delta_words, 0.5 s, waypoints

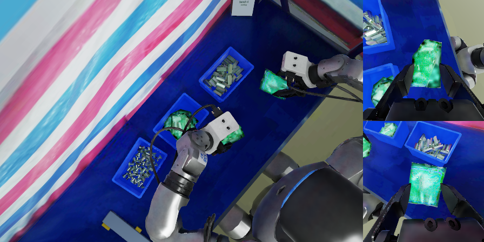R 269 788 219, -60 80 0, 24 18 95, 58. L 116 790 72, 57 80 18, 52 -18 -84, 48. Camera 890, 0 99 14, 100 0 0

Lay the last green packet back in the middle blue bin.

R left 1 up 1 tipaway 0 close 41 L left 93 down 4 away 35 tipaway 1 ccw 29 tipleft 9 close 44
